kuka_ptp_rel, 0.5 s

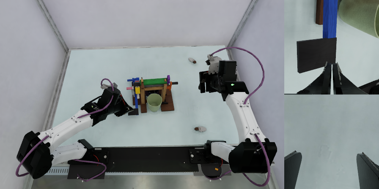R joints -1 67 60 -40 -8 -8, 306 -293 190, 69 13 -71, 17 -99 -1, 59. L joints -39 62 37 -20 0 -59, 218 90 121, 55 -45 -70, 14 -78 61, 0. Camera -185 7 961, 50 2 -87, 0 -100 -3

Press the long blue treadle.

R: PTP_REL {A1 -0.07, A2 0.00, A3 0.00, A4 0.03, A5 0.00, A6 -0.31}
R: GRIP(60.2)
L: PTP_REL {A1 0.09, A2 5.23, A3 -9.33, A4 14.70, A5 0.07, A6 0.06}
